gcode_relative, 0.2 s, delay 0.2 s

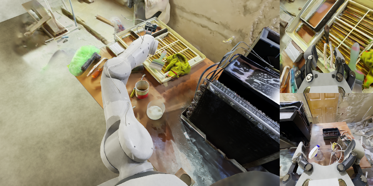R 457 -349 401, 93 26 -27, 26 -96 -1, 126. L 350 898 93, 34 69 -63, 82 -56 -16, 55. Camera -22 79 865, 20 52 -83, 93 -36 0

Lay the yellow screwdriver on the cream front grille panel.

T2 G91 G1 X-1.2 Y-0.7 Z0.2 A0.1 B0.1 C0.0 S56.0
